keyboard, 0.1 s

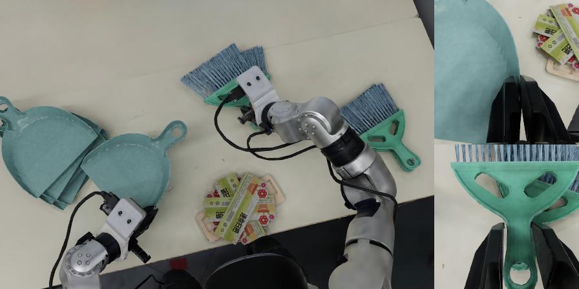R 64 867 324, -36 80 47, 80 1 60, 24. L -120 845 109, 56 58 58, 74 -4 -67, 4. Camera 937, 0 96 27, 100 0 0

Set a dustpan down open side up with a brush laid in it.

R> a3 s2 q2 x15 L> d1 f7 s4 e1 j1 x4
